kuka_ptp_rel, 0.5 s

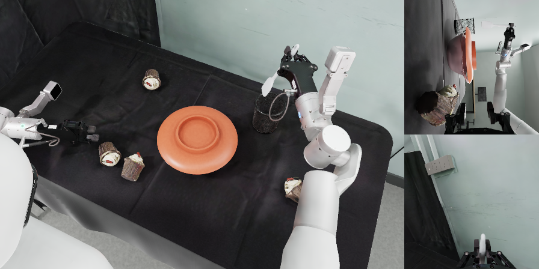R joints 40 26 -23 -69 45 9 23, 688 -138 307, 81 58 6, 58 -79 -20, 9. L joints -5 53 23 -68 -85 56 -64, 365 266 107, 41 -91 -5, 0 -5 100, 37. Camera 73 -227 871, 47 25 -84, 47 -88 0

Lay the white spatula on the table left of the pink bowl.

R: PTP_REL {A1 -1.22, A2 2.34, A3 -13.63, A4 -10.41, A5 -22.25, A6 -7.87, A7 -3.76}
R: GRIP(0.0)
L: GRIP(35.7)
